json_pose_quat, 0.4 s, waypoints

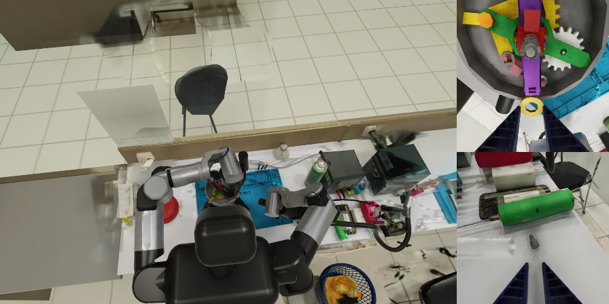R 226 -477 32, -23 -83 -50, -97 26 1, 18. L 333 -90 232, -1 -5 -100, 82 -57 2, 29. Camera -83 -35 1323, 50 -3 -86, -11 -99 -2
{"right": {"position": [0.226, -0.477, 0.032], "rotation": [0.396, 0.528, -0.688, 0.301], "gripper": 0.018}, "left": {"position": [0.333, -0.090, 0.232], "rotation": [0.020, 0.886, 0.463, -0.014], "gripper": 0.029}}

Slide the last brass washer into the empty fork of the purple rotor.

{"left": {"position": [0.337, -0.087, 0.234], "rotation": [0.019, 0.886, 0.464, -0.011], "gripper": 0.000}}
